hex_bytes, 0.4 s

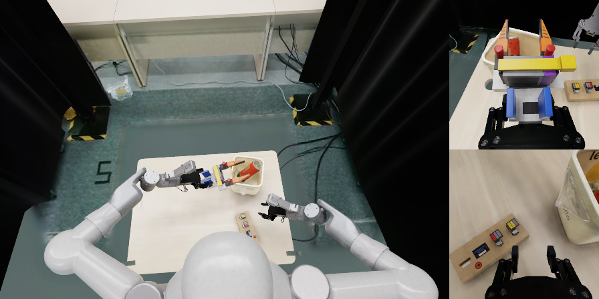R 160 1158 290, -71 65 25, 34 1 94, 40. L -97 1053 406, 85 48 24, 27 1 -96, 50. Camera 1299, -1 89 46, 100 2 0

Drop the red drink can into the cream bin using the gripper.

8008008008008008006C272393562977A74C85B56D
